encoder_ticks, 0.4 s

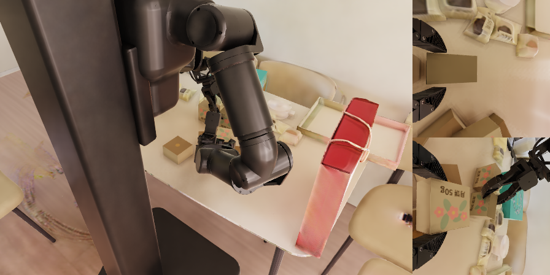R joints 13 -36 58 -101 -22 -6 -37, 267 -49 87, 81 30 -50, 35 -94 0, 86. L joints -36 27 -61 -76 -2 28 -49, 441 49 69, 4 -49 -87, -100 -7 -1, 64. Camera -519 -587 905, 61 47 -65, 61 -79 0
2200,1639,2712,900,1794,1976,1627,86,1634,2358,1357,1186,2029,2364,1489,64

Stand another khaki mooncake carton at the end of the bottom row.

2203,1621,2711,855,1789,2001,1614,83,1635,2381,1363,1146,2033,2382,1479,65
